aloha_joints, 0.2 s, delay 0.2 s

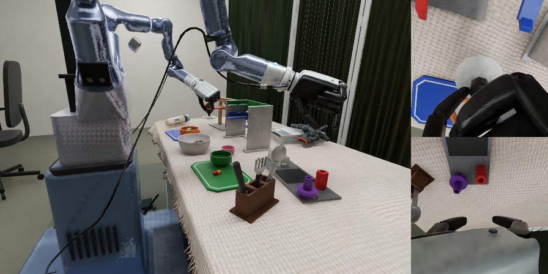R joints 88 -78 -13 -83 34 63 -71, 520 -372 164, -7 -49 -87, 99 -13 0, 37, tips -11 68 132, -10 127 139, -16 85 83, -34 84 78, -53 89 76. L joints -68 -74 36 -71 92 74 5, 410 219 113, 1 -2 -100, 40 -91 2, 24, tips 20 71 127, 24 119 133, 23 85 77, 39 86 69, 57 92 62. Camera 102 -782 286, 27 92 -28, 96 -28 0
[-1.186, -1.295, 0.623, -1.246, 1.607, 1.295, 0.086, 0.23, 0.020, 0.071, 0.127, 0.024, 0.119, 0.133, 0.023, 0.085, 0.077, 0.039, 0.086, 0.069, 0.057, 0.092, 0.062, 1.540, -1.357, -0.231, -1.441, 0.593, 1.099, -1.235, 0.36, -0.011, 0.068, 0.132, -0.010, 0.127, 0.139, -0.016, 0.085, 0.083, -0.034, 0.084, 0.078, -0.053, 0.089, 0.076]

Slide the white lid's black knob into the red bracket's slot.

[-1.119, -1.257, 0.638, -1.196, 1.578, 1.304, 0.026, 0.00, 0.020, 0.071, 0.127, 0.024, 0.119, 0.133, 0.023, 0.085, 0.077, 0.039, 0.086, 0.069, 0.057, 0.092, 0.062, 1.540, -1.357, -0.231, -1.441, 0.593, 1.099, -1.235, 0.42, -0.011, 0.069, 0.132, -0.010, 0.127, 0.139, -0.016, 0.085, 0.083, -0.034, 0.084, 0.078, -0.053, 0.089, 0.076]
